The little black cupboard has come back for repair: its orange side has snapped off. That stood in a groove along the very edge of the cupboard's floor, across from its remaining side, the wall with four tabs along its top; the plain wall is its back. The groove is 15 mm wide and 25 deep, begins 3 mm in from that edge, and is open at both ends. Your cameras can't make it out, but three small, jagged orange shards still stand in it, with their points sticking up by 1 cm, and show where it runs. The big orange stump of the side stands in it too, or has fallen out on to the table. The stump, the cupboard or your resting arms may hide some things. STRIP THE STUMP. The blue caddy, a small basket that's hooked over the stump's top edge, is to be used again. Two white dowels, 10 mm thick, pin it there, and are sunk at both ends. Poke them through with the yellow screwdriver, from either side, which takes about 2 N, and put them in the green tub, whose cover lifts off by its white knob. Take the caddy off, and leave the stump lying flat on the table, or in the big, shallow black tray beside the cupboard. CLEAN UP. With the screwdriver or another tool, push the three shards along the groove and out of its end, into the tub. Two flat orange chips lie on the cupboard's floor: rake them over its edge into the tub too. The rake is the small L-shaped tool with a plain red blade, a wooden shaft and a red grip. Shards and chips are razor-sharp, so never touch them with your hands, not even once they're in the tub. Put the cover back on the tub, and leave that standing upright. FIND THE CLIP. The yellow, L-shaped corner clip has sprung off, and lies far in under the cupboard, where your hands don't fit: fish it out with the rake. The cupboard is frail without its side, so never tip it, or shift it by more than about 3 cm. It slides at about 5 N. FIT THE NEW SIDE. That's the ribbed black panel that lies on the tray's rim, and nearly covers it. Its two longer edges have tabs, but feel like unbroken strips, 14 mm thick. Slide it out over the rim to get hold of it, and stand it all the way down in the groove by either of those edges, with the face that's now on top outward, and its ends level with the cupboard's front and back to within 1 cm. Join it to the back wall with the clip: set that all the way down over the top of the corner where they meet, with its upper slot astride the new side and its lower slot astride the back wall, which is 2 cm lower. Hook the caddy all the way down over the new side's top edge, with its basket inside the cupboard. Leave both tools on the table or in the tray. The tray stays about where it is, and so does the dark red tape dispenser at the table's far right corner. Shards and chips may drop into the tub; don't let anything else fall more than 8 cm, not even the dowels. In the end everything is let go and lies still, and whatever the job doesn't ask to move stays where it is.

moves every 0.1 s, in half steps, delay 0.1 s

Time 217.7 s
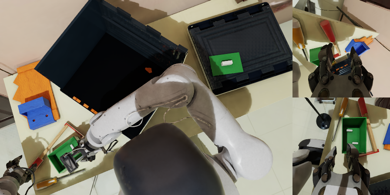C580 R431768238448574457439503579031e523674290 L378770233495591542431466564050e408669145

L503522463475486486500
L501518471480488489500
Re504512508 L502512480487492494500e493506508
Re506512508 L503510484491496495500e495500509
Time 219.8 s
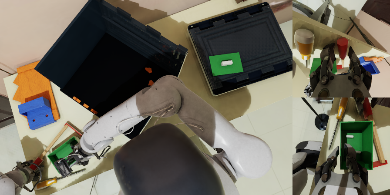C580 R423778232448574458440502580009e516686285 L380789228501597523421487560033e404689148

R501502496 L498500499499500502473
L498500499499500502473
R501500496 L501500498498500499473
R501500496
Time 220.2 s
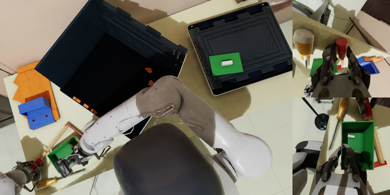C580 R423778232448574458439502579003e516686285 L379789228501597523421487560027e404689148

R501500496
R501500496
R501500496
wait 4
R509464499
R516428497
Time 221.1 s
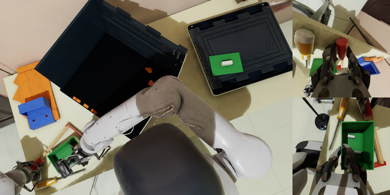C580 R424778231448574457439503579003e517684286 L380789228501597522421487560027e404690148

R544406520500502506497
R573408542500504513497
R597414557500504513497
R601412558500504513497
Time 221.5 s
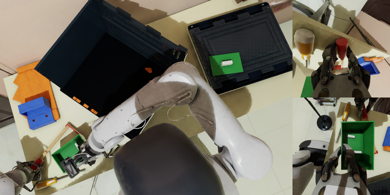C580 R435762235445572457439501579003e527671293 L380789228501597522421487560027e404690148

R602412560500504515497 L507492517499498502490
R602412560500504515497 L515484532497498503490
R606422561500502513497e644432515 L531482554499498502490
R608428556501500511497e649440502 L542484566501498503490
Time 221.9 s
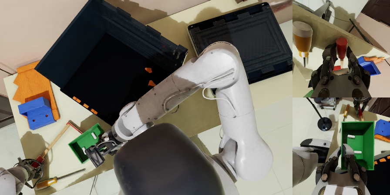C580 R457747244439567457439496579003e552659301 L381787231499598519420488559027e404694149

R615456554503496505497 L555490577502496501490
R619478547502492501497 L564494583504494499490
R626502540501488496497 L567496585505494497490
R629512537502484494497 L568498583503496499490
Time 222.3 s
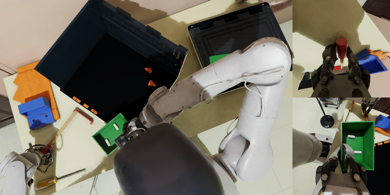C580 R481741252442567453434495575003e579652301 L391786245497598519418487555027e404708155

R629518535501484492497e617510470 L568498583503496499490
R629518537501484492497e615518463 L567498585
R629520537503484490497 L564496583503498499490
R625518536502484492497 L562498583502496501490e503528581
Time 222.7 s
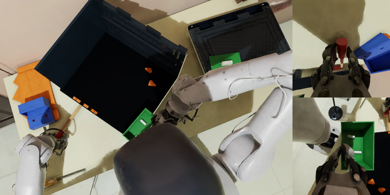C580 R509745258456572446422500563003e602655296 L404786260497598519416487553027e406721168

R584532519501490496497 L564498582e503516583
R544548506500496500497 L558498580500498500490
R509568484e476518530 L560498580
R486578472e437512551 L562498581502496501490
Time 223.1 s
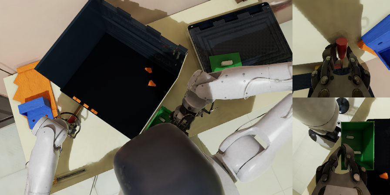C580 R525754262463574444418501557003e615664293 L416787276497598519415487550027e408726184

R483586467 L549498543e501490549
R482586465 L535498507e483472513
R481568467 L534498471499508502490
R480548470 L558496458500512500490
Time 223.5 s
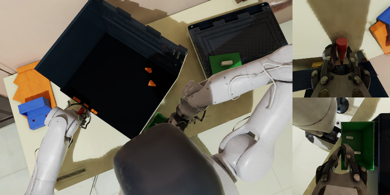C580 R521770257462574444418501557003e602669302 L425786282496598520414487549027e408726192

R476532476 L568498446500512500490
R475524479 L564500445500512500490e483478476
R478518483 L527500448500508500490e474462469
R482514486 L487498454
